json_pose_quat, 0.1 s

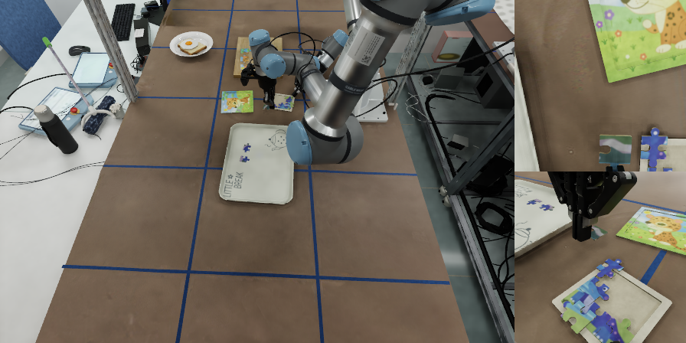R 247 -23 18, 64 42 -64, 55 -84 0, 0. L 352 92 52, -17 4 -98, -18 -98 0, 7. Camera 375 1115 984, 3 -59 -81, -100 -3 -1
{"right": {"position": [0.247, -0.023, 0.018], "rotation": [0.120, -0.869, -0.260, -0.404], "gripper": 0.000}, "left": {"position": [0.352, 0.092, 0.052], "rotation": [0.010, -0.992, 0.089, 0.087], "gripper": 0.007}}

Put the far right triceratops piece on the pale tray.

{"left": {"position": [0.396, 0.192, 0.052], "rotation": [0.011, -0.992, 0.091, 0.087], "gripper": 0.000}}
